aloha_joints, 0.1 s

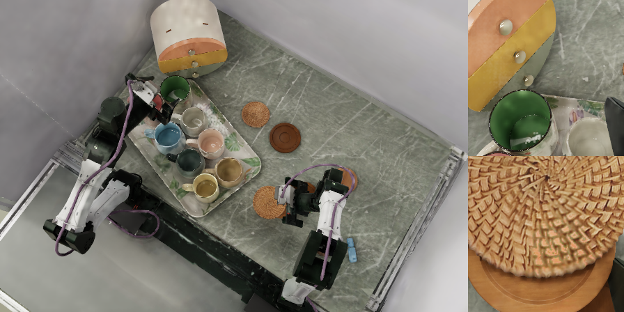R joints 13 107 67 -66 -47 -113, 251 -145 63, -33 67 -66, 88 47 3, 89. L joints 9 41 52 -21 13 10, 282 316 331, 98 -8 -16, -10 -99 -13, 92. Camera -21 -125 1439, 22 15 -96, 56 -83 0
[0.154, 0.715, 0.906, -0.367, 0.229, 0.183, 0.99, 0.230, 1.872, 1.177, -1.158, -0.815, -1.977, 0.96]

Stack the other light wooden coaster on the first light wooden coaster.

[0.154, 0.715, 0.906, -0.367, 0.229, 0.183, 0.99, 0.214, 1.892, 1.211, -1.252, -0.854, -2.021, 0.80]
